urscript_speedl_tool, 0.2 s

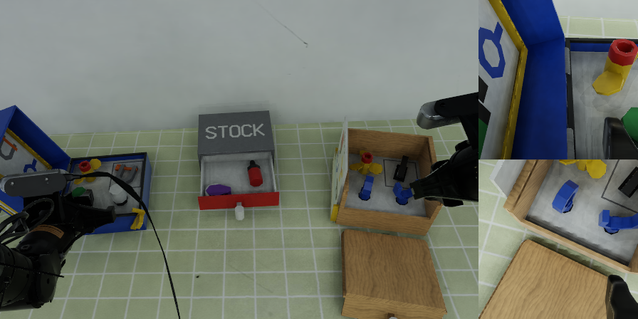R 249 429 330, -12 88 45, 97 0 24, 20. L -281 523 395, -8 47 88, 100 -1 9, 21. Camera 581, -3 74 67, 100 4 0

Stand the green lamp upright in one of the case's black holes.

speedl(in_tool([0.000, 0.000, 0.000, 0.00, 0.00, 0.00]), a=5) # right
rq_move(206) # right
speedl(in_tool([0.005, -0.002, -0.004, 0.04, 0.01, 0.00]), a=5) # left
rq_move(168) # left
